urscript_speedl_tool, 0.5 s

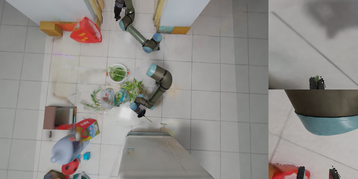R -208 1110 891, -32 94 -12, 37 1 -93, 32. L 120 1328 -234, 44 77 -46, 70 2 71, 3. Camera 1446, 0 100 7, 100 0 0

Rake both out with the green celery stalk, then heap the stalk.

speedl(in_tool([0.000, 0.000, 0.000, 0.00, 0.00, 0.00]), a=5) # right
rq_move(162) # right
speedl(in_tool([-0.003, 0.033, 0.044, 0.31, -0.21, 0.32]), a=5) # left
rq_move(255) # left
